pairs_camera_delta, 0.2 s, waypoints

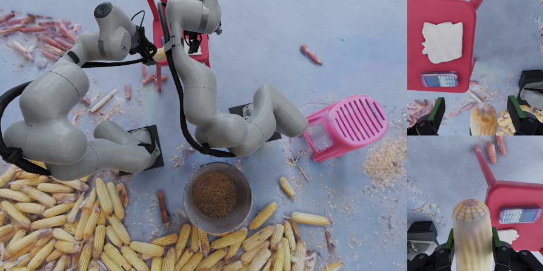R -236 -362 1078, 26 14 96, -21 -96 19, 52. L -71 -418 1062, -27 25 93, 22 96 -19, 91. Camera 1388, 0 -21 -98

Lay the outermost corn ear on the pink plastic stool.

R: position x=+65 y=-23 z=-6 rotation rx=-0.5 ry=-0.8 rz=-1.0 grip=-40 | L: position x=+8 y=+8 z=+2 rotation rx=-0.5 ry=+0.8 rz=-1.1
